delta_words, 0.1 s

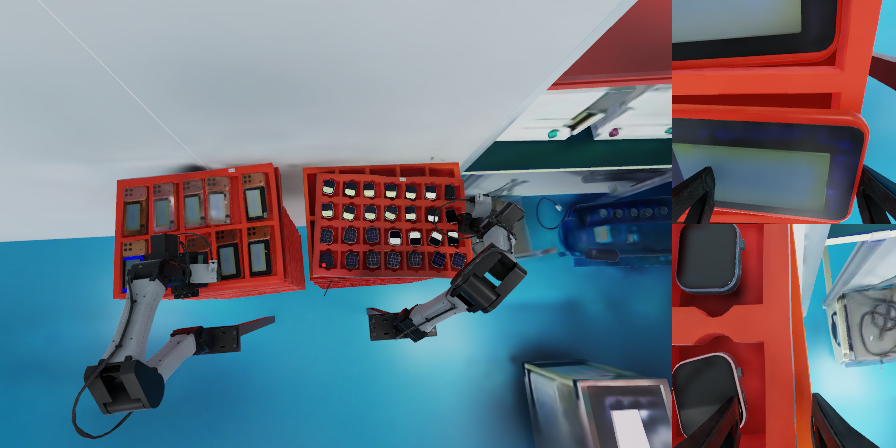R 443 1081 269, -9 87 48, 99 11 -1, 45. L -436 999 67, -1 100 4, 12 4 -99, 84. Camera 1063, 0 97 22, 100 0 0

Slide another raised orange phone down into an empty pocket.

R right 0 tipaway 0 close 1 L up 1 near 1 tipaway 0 close 15
